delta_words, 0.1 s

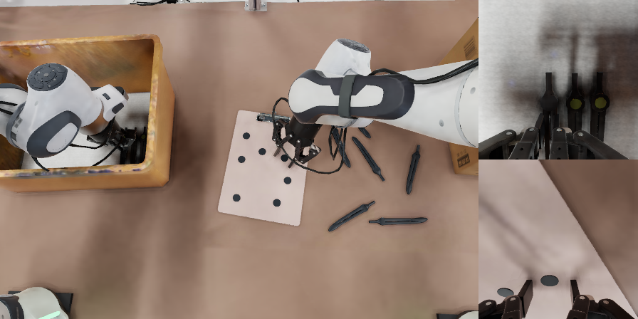R 79 838 294, -34 86 -37, 75 0 -66, 48. L -382 834 339, 0 100 0, 100 0 0, 13. Camera 853, -5 94 33, 100 6 0

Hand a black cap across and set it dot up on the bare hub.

R right 1 tipright 1 close 40 L up 4 near 2 tipaway 0 open 13
